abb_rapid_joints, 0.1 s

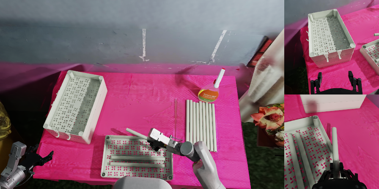R joints 5 29 -24 -122 -7 50 52, 360 -24 96, 35 66 -66, 92 -38 10, 17. L joints 81 34 -85 -126 -56 30 -49, 251 449 226, 76 -25 -59, -33 -94 -3, 70. Camera 62 1 1177, 46 3 -89, 5 -100 0
T_ROB_R: MoveAbsJ [4.9,28.6,-23.8,-122.3,-7.3,49.9,51.6], vmax, fine, tool0;
T_ROB_R: g_MoveTo 16.6;
T_ROB_L: MoveAbsJ [80.8,33.5,-84.8,-125.6,-56.0,30.1,-48.8], vmax, fine, tool0;
T_ROB_L: g_MoveTo 70.0;

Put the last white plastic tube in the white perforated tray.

T_ROB_R: MoveAbsJ [9.5,29.2,-27.3,-118.4,-5.1,45.3,57.6], vmax, fine, tool0;
T_ROB_R: g_MoveTo 0.0;
